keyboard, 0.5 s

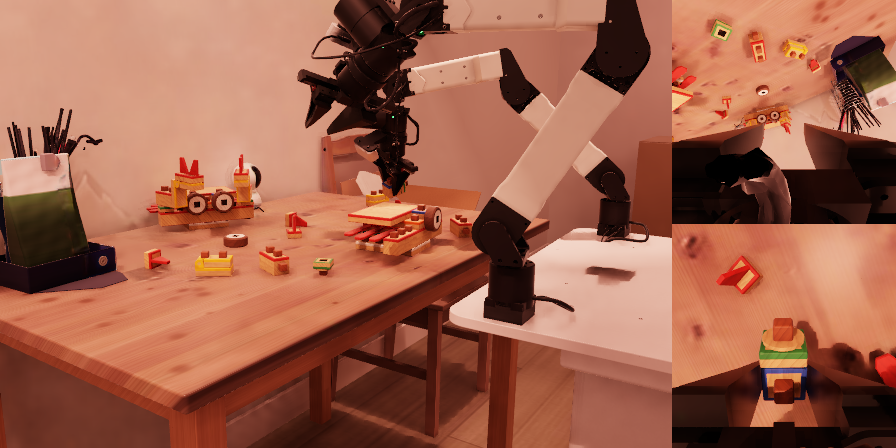R 130 237 1505, 0 96 28, 47 24 -85, 31. L -23 62 1019, -55 64 53, -82 -29 -50, 40. Camera 334, 0 21 98, 100 0 0

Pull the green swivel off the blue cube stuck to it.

R> d12 r13 s18 i6 q18 l8 x12
